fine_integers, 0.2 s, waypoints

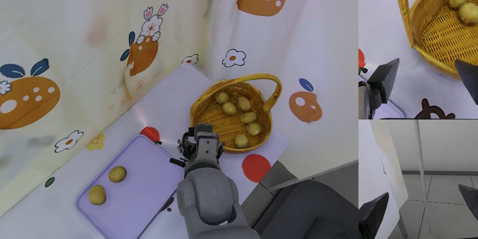R 424 -335 203, 93 26 -28, 26 -96 -1, 88. L 564 184 114, 42 -49 -77, -76 -65 0, 69. Camera 449 386 753, 28 -29 -91, -72 -69 -1
42405,-33477,20255,-23655,-3058,-17729,8820,56434,18378,11427,24599,-11411,8938,6940

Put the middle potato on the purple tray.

42405,-33477,20254,-23655,-3058,-17729,8820,55509,12976,10971,24128,-11999,8951,6942
